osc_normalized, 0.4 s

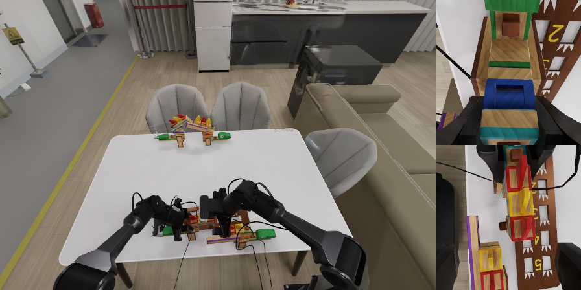R 224 16 230, 11 37 -92, 99 -1 12, 79. L 249 118 127, 8 -49 -87, 100 8 5, 31. Camera -68 23 907, 69 -3 -72, -5 -100 0

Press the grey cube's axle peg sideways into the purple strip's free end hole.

[-0.006, -0.002, -0.089, -0.049, 0.031, 0.044, -1.00, 0.005, 0.001, 0.004, 0.007, -0.002, 0.003, 1.00]
